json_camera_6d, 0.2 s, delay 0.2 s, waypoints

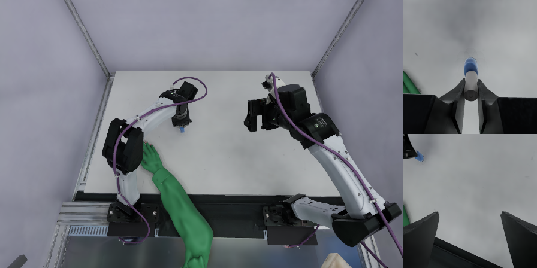R 195 -54 779, -34 -29 89, 94 -21 29, 88. L -90 -45 1011, -7 9 99, 99 -14 8, 16. Camera 945, -2 -50 -87
{"right": {"position": [0.195, -0.054, 0.779], "rotation": [-0.101, -0.933, -0.345, 0.936, -0.207, 0.286], "gripper": 0.088}, "left": {"position": [-0.090, -0.045, 1.011], "rotation": [-0.141, -0.987, 0.075, 0.988, -0.135, 0.081], "gripper": 0.016}}

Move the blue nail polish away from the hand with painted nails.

{"right": {"position": [0.195, -0.054, 0.779], "rotation": [-0.100, -0.933, -0.346, 0.936, -0.207, 0.286], "gripper": 0.088}, "left": {"position": [0.050, -0.042, 0.994], "rotation": [0.293, -0.956, 0.012, 0.939, 0.286, -0.191], "gripper": 0.000}}
